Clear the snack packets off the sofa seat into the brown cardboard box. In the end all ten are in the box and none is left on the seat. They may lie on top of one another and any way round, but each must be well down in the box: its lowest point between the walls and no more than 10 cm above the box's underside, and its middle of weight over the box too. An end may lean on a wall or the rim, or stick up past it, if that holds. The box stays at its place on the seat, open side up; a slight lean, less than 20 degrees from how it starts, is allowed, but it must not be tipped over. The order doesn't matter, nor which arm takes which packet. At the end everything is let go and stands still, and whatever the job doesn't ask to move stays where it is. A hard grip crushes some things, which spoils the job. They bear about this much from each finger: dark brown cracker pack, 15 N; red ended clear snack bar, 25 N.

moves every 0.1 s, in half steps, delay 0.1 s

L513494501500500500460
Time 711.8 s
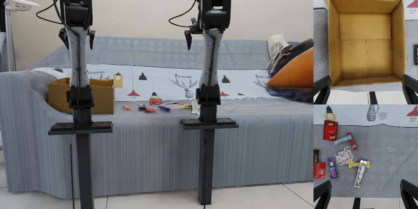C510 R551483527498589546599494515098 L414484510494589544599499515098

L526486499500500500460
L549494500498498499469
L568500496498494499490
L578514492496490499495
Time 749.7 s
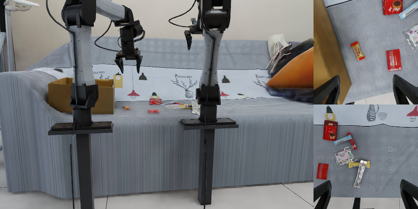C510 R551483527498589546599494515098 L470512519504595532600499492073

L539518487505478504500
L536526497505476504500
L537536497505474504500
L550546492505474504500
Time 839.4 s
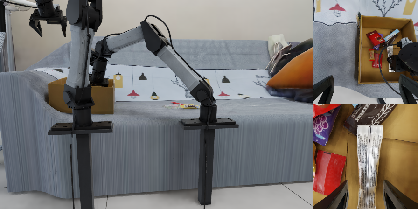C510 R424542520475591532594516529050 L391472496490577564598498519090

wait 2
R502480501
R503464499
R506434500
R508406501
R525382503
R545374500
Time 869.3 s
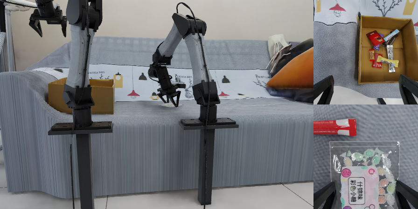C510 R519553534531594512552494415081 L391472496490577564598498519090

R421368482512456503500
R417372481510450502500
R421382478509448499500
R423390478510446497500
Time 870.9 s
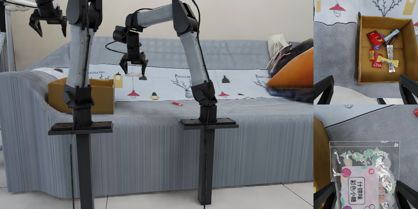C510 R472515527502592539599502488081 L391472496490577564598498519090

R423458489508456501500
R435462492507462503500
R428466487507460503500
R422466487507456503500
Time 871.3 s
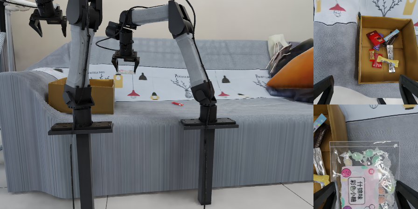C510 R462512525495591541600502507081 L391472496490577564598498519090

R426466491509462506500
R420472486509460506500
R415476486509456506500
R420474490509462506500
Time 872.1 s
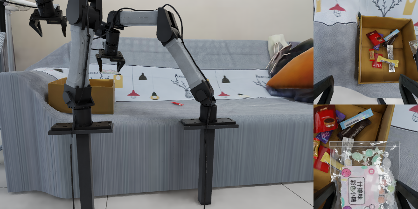C510 R441512523482590539591500542081 L391472496490577564598498519090

R413508492509458510500
R409506497510460513500
R406516500511458515500
R405522502512458518500
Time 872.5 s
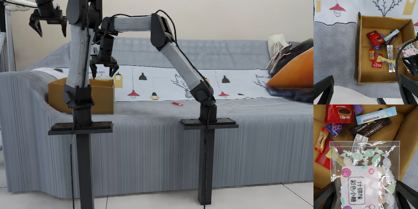C510 R433519522478591534582498558081 L391472496490577564598498519090

R409526503512458520500
R424516502511468517500
R435520502509476516500
R443518503509482516500
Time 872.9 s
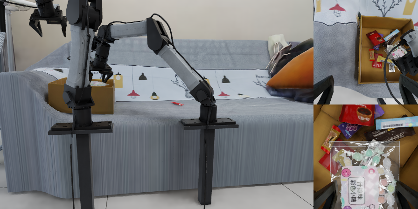C510 R425526522472591531572498570081 L391472496490577564598498519090

R447516503509486516500
R449514504509488516500
R451508504509490516500
R454504503507490516500
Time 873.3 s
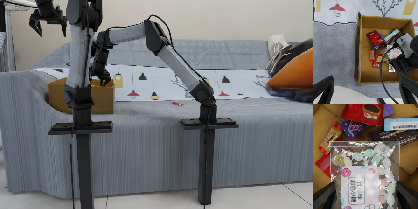C510 R423532522470590531568498573081 L391472496490577564598498519090

R456500502507490516500
R458500503505492515500
R460502504506492513500
R460502504506492513500
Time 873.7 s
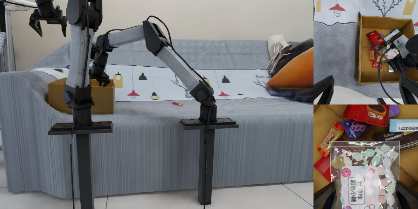C510 R421535523468590530566499575081 L391472496490577564598498519090

R463496503506494513500
R464490503506494513500
R467486502506494513500
R467484502506496513500
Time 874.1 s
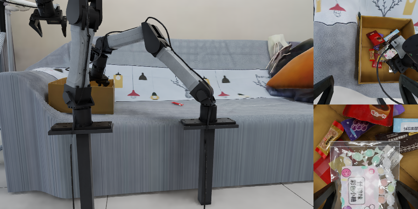C510 R420537523468590530566498575081 L391472496490577564598498519090

R467484502506496513500
R467484502506496513500
R471482502506496513500
R477482499505496510500
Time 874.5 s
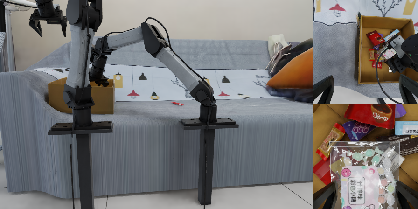C510 R418537523466589530565499576081 L391472496490577564598498519090

R483484500503498508500
R493488502
R497490501
R499490502
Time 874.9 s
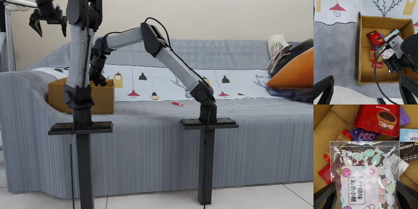C510 R416536523463587531564500577081 L391472496490577564598498519090

R499492502
R499492502
R502494501
hold
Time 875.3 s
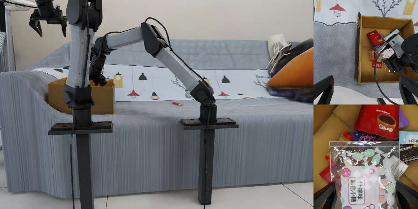C510 R415535523462587531564500577081 L391472496490577564598498519090

R504500500
R504500500
R504500500
R504500500
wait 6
R504500500500500500518
R504500500500500500518
R503500499500500500512
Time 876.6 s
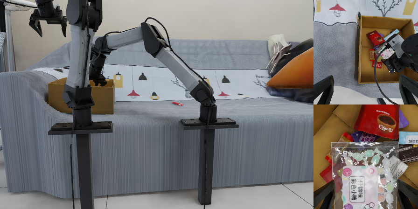C510 R416536523462587531564500577092 L391472496490577564598498519090

R500494500
R499490502
R499490502
R497488501
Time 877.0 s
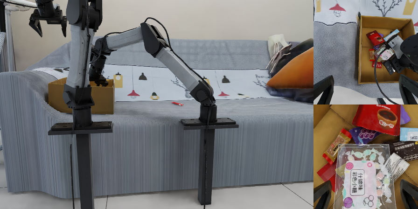C510 R416537523463588531564500577097 L391472496490577564598498519090

R497488501
R497472503
R499456502
R505430504
R515408506499502502500
R541396510499504497500
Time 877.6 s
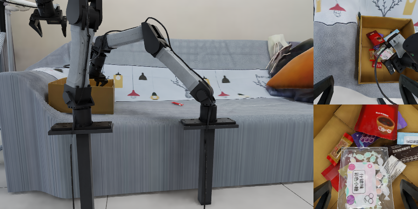C510 R415532523461587532564500577097 L391472496490577564598498519090

R567400511497506492500
R592426517492508486500
R603442521492508486500
R602454520492506488500
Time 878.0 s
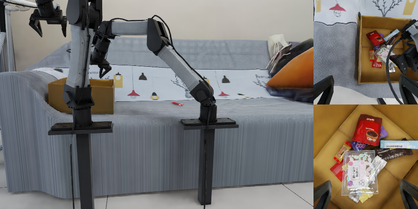C510 R422516526461586533566501575097 L391472496490577564598498519090

R601472516492506488500
R597486514492504488500
R596500514492504488500
R594504517492504488500
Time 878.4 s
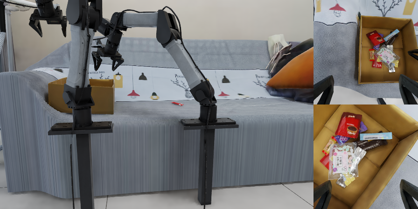C510 R437508530465587534570500572097 L391472496490577564598498519090

R593504521493504491500
R590502522494504493500
R588504522496504494500
R583504524497504497500
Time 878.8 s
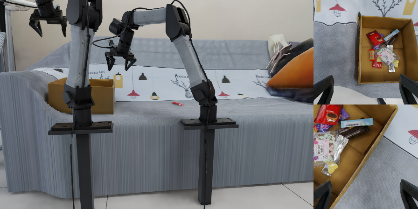C510 R453509533471590533573499568097 L391472496490577564598498519090

R578506526497504497500
R577510528497504497500
R577514528497504497500
R578516526497504497500
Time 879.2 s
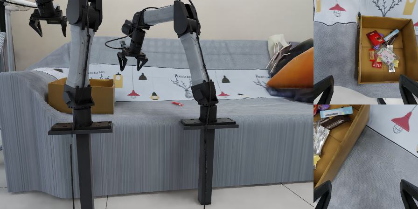C510 R467509537475591532576498565097 L391472496490577564598498519090

R575518527
R575518527498502499500
R575520527498502499500
R573522528498504499500
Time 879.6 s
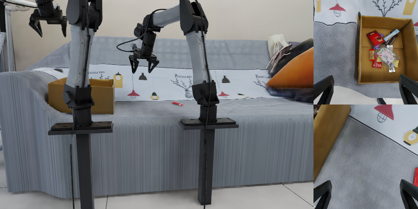C510 R482512541479592532579497562097 L391472496490577564598498519090

R573524528498502499500
R573526527496502499500
R573528527497502497500
R573530527
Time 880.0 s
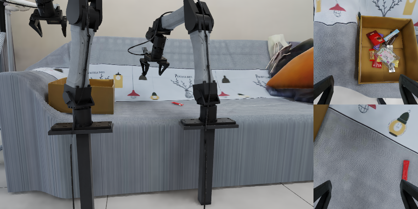C510 R495516545482593531581497558097 L391472496490577564598498519090

R572532524498500499500
R572534526498500499500
R570534525498502499500
R567536526
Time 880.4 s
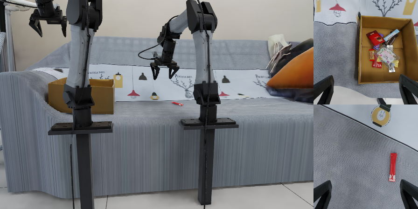C510 R509521549485594530584496555097 L391472496490577564598498519090

R568540524498500499500
R565544525498500499500
R560544523
R540538518
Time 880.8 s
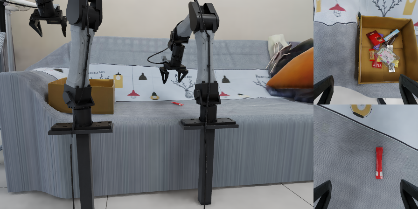C510 R521526553487594531585495552097 L391472496490577564598498519090

R528542515497496501500
R518546514
R517552511495498502500
R518552509493498502500
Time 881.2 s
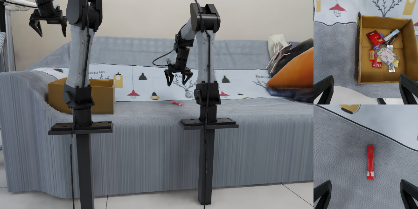C510 R527529555487594533585494552097 L391472496490577564598498519090

R513550510493498502500
R510548508491498501500
R509550506491498501500
R509552504489498502500
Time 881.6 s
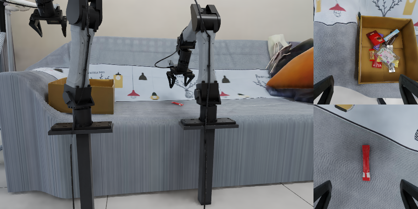C510 R530532556487593534585493552097 L391472496490577564598498519090

R512552503489500502500
R509550504489500502500
R506546502489498502500
R500542500489498502500
